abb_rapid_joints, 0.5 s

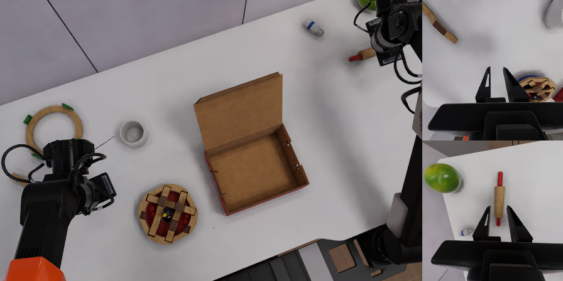R joints -14 130 -112 52 -17 77, 441 -497 53, 20 -38 -90, -97 3 -23, 34. L joints -16 110 -86 53 7 -19, 342 256 69, 17 5 -98, 8 -100 -4, 25. Camera 171 51 843, 24 -9 -97, -36 -93 0
T_ROB_R: MoveAbsJ [-14.5,130.1,-112.2,51.7,-17.0,77.0], vmax, fine, tool0;
T_ROB_R: g_MoveTo 33.6;
T_ROB_L: MoveAbsJ [-15.8,110.0,-85.9,53.0,6.6,-18.9], vmax, fine, tool0;
T_ROB_L: g_MoveTo 25.5;

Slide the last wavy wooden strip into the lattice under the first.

T_ROB_R: g_MoveTo 34.2;
T_ROB_L: MoveAbsJ [0.1,114.9,-87.9,45.8,10.2,-35.8], vmax, fine, tool0;
T_ROB_L: g_MoveTo 27.7;
